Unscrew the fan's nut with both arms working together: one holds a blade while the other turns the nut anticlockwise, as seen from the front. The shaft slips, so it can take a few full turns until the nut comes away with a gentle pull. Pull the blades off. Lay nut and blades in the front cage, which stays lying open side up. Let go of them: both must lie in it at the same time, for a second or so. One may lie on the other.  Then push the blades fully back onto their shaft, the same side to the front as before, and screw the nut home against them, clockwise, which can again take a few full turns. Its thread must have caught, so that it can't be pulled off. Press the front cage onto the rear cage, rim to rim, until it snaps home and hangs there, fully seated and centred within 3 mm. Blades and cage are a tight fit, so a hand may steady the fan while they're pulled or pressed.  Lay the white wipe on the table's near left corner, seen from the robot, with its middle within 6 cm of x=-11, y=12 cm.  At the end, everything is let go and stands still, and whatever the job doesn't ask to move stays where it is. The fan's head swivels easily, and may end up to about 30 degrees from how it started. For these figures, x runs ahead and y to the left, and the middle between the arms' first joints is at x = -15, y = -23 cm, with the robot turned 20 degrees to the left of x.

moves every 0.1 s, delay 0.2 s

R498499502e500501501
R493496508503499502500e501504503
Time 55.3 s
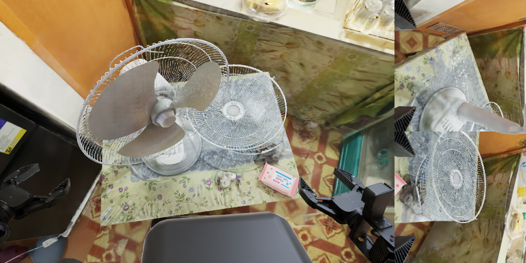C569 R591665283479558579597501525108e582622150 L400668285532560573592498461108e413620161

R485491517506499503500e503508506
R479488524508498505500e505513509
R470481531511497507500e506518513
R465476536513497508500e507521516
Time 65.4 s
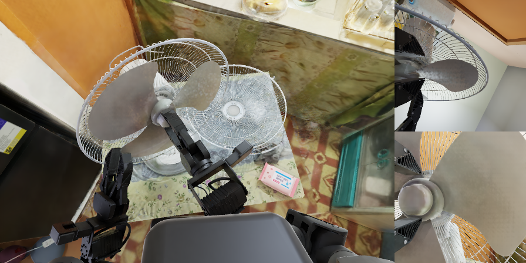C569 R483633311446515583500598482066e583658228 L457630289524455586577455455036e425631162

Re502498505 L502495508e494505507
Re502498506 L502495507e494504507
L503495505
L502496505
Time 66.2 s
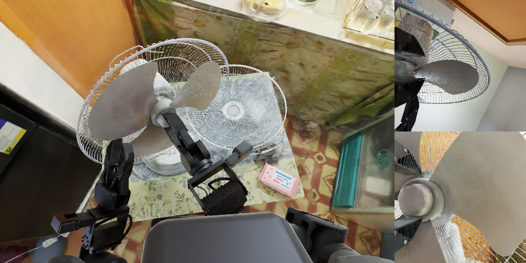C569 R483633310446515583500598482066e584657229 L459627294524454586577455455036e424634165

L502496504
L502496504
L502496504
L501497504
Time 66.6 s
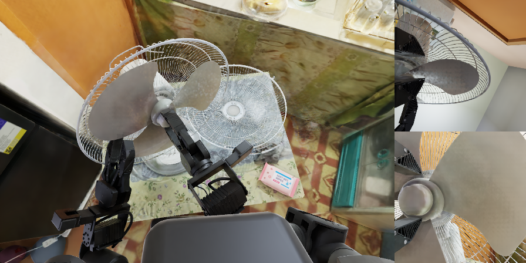C569 R483633310446515583500598482066e584657229 L459626295524454586577455455036e424635166

L501497502
L501497503
L501497504
L502497504
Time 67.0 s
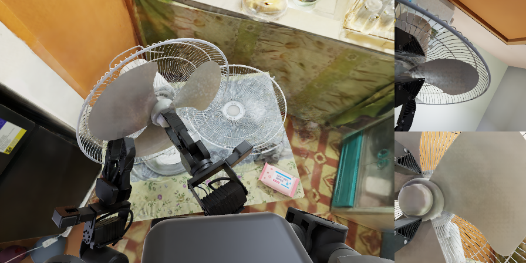C569 R483633311446515583500598482066e584657229 L459626296524454586577455455036e424636167

L501497503
L501498501501500500464
L500499500501500500464
L500500500500500500475
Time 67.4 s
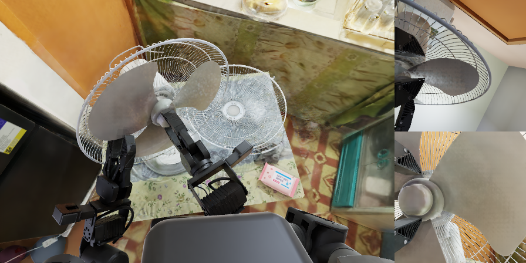C569 R483633311446515583500598482066e584657229 L460625298524454585577455454025e424636167

L499501501499500500488
L499501501499500500489
L499501501500500500489
L499501501
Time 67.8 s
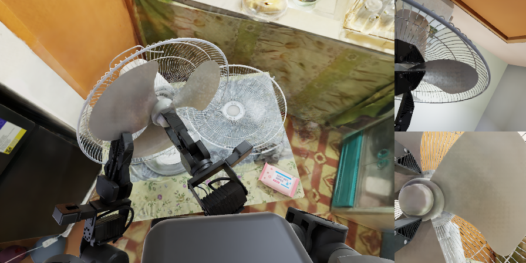C569 R483633311446515583500598482066e584657229 L460624297525453585577456454012e424636168

L499501501
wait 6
L499501499
R500500501499498500500 L499500498
R500500501499498500467 L499500498
R502496502501500500467
R500498500501500500475
R499500500500500500488
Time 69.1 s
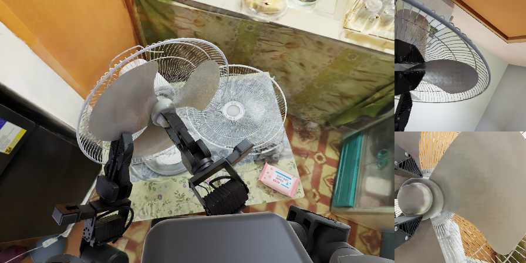C569 R483633311445516582500598482046e585657230 L460625297525454585577456454012e424636167

R499500500500500500488
R499500500500499500488
R499500500511496482490
R499500500524493463490
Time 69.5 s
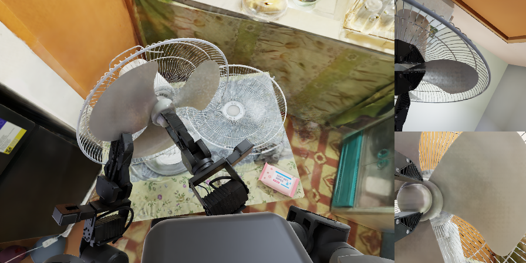C569 R483633311445515582500598482046e587656232 L460625297525454585577456454012e424636167

R499500500529491456490
R499500500528491455490
R499500500528491456490
R499500500529491456490
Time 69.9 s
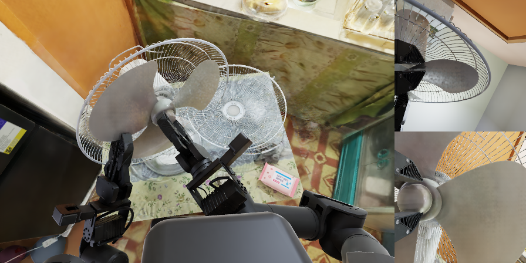C569 R483633311445516582554581521046e595648243 L460625297525454585577456454012e424636167

R500500500529491456490
R500500500528491456490
R500500500528491456490
R500500500529492455490
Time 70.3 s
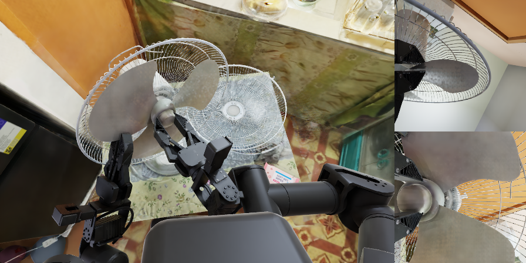C569 R483633311445515582583510554046e601632260 L460625297525454585577456454012e424636167

R500500500529492455490
R500500500528492456490
R500500500528491456490
R500500500529491456490
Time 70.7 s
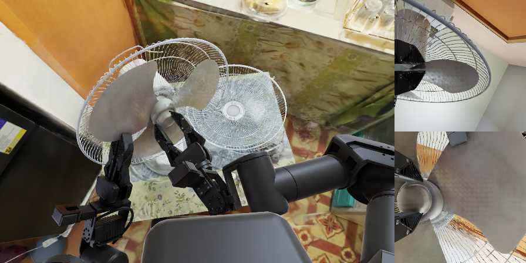C569 R483633311445515582565446553046e597619272 L460625297525454585577456454011e424636167

R500500500529491456490
R500500500529491455490e457472525
R499500500517495474521 L498499500
R499500500504499493521 L498499500
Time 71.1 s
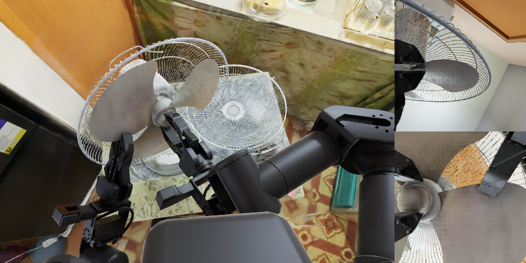C569 R483633311444515582509403524046e586607283 L461625297525454585577456453011e424636167

R500500500500500500517 L498499500
R499499500500500500506 L498499500
L498499500
L498499500
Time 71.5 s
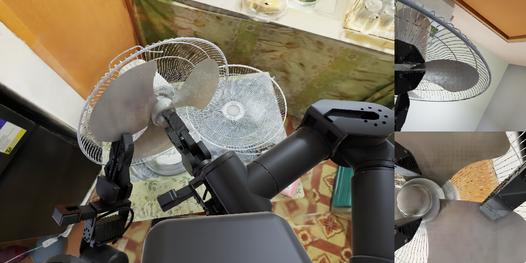C569 R483633311444516582502402521065e581605285 L461625297525454585577456453011e424636167

L498499500
L498499500
R499500500488503519500
R500500500477507537500
R507503502472509542500
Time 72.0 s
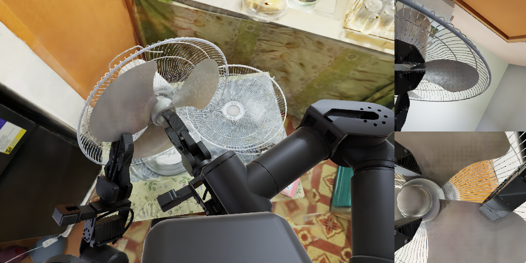C569 R482632311443514581521407531065e587609282 L460625297525454585577456453011e424636167

R506505501470509543500
R506505501470509542500
R506506502471509542500 L498499500
R505505502471510543500
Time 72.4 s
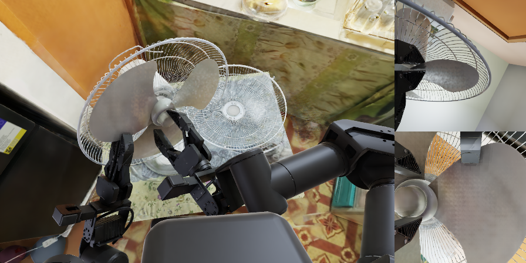C569 R482632310443514581566450555065e597619273 L460625297525454585577456453011e424636167

R505508502470509542500
R504508501470508542500
R505507502471509542500 L498499500
R503507500471509542500 L498499500
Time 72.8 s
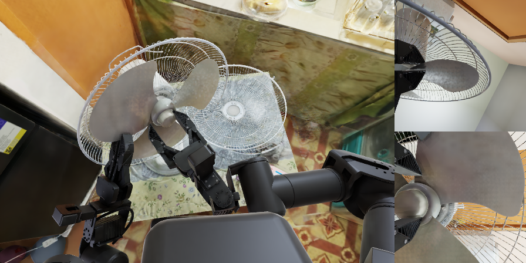C569 R482632311444514582580533550065e600636256 L460625297525454585577456453011e424636167

R501506498470508543500 L498499500
R501505499470508543500 L498499500
R501503500471509543500 L498499501
R500503499471509543500 L498499501
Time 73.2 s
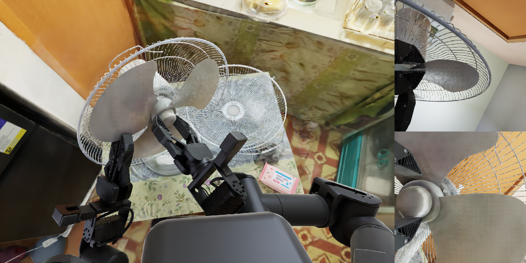C569 R483633311444515582551584519065e595648243 L460625297525454585577456453011e424636167

R500503498471508544500
R500501499483505526468
R501501499495502507468
R501499501500500500476
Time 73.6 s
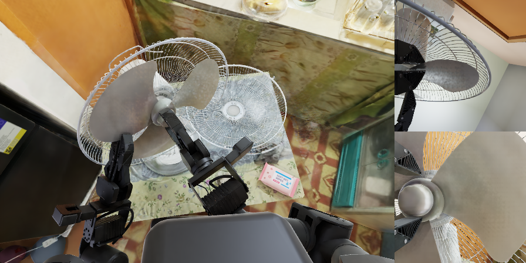C569 R482633311445516582501598482052e585656231 L460625297525454585577456453011e424636167

R501500501500500500488
R501500500500500500488
R501500500500500500488
R501500500512497481490
R501500500524493463490
R501500501529492457490
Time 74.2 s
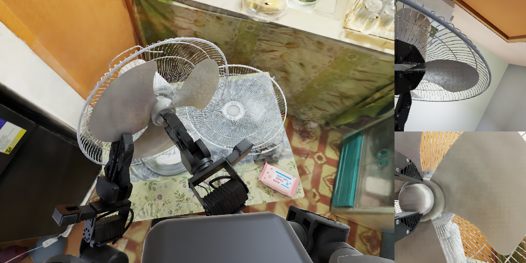C569 R482633311445516582519598493046e588654234 L460625297525454585577456453011e424636167

R501499501529492456490
R500499501528491456490
R500498501529491456490
R500499500529491456490
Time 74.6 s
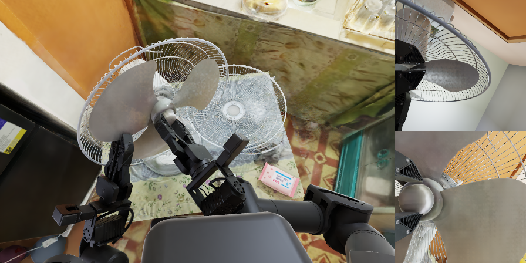C569 R483634311445516582570562535046e598644248 L460625297525454585577456454011e424636167

R500498500529491456490
R500498500529491456490
R500498500529491456490
R499498500529491456490
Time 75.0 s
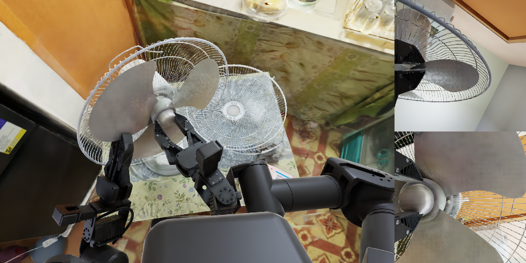C569 R483634311445515582583500556046e601631261 L460625297525454585577456454011e424636167

R499498500529491456490
R499498499529491456490
R498498499529491456490
R498498499529491456490
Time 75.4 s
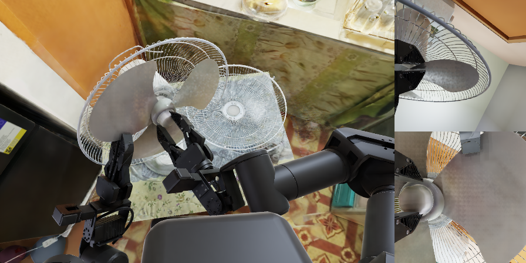C569 R484633311445515582553431549046e595616275 L460625297525454585577456453011e424636167

R497498499528491456490
R497499499516494475520
R497499499505498494520
R499500499501500500516
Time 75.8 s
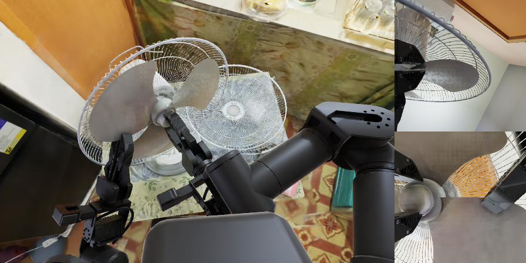C569 R483633312445515582503402520054e583606285 L460625297525454585577456454011e424636167

R499502499500500499507
hold
hold
hold
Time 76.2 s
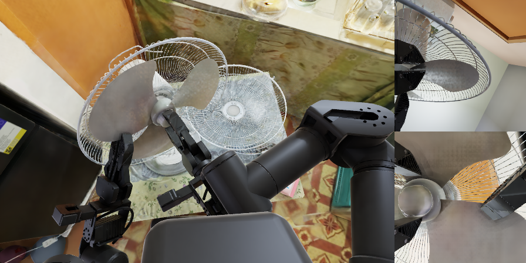C569 R483633311445515582503402520065e583606284 L460625297525454585577456454011e424636167

hold
R500500500488503519500
R500500500476507537500
R506503501472509542500
R505504501471509543500
R506506501470509542500
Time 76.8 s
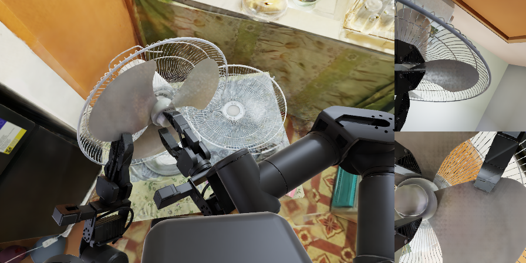C569 R482631311444514581544421543065e591612279 L460625297525454585577456454011e424636167

R506505502471509542500
R506505502471509543500
R506508501470509542500
R505508501470509542500
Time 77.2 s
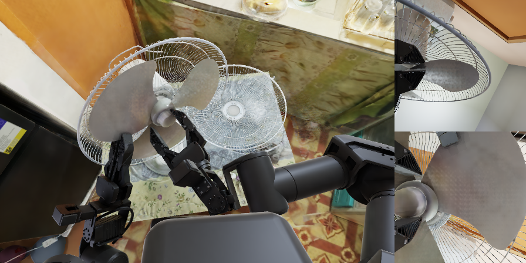C569 R482631311443513581580486558065e600627265 L460625297525454585577456454011e424636167

R504508501471509542500
R502507500471508543500
R501506499470508543500
R501505499470509543500
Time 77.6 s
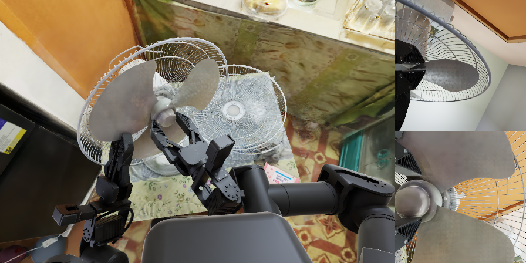C569 R483632311444514582572558539065e599642250 L460625297525454585577456454011e424636167

R500503498471508543500
R500504498483505525500
R501502499495502507500
hold
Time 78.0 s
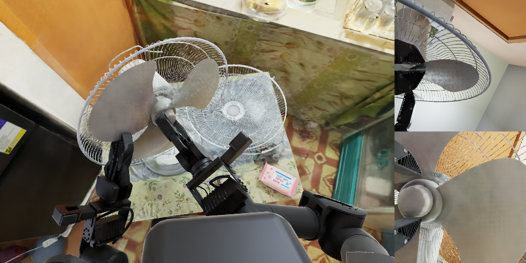C569 R483633311445516582532595504065e592652238 L460625297525454585577456454011e424636167

hold
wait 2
R500500500488503518500
R500500500476507537500
R500500498484505525468
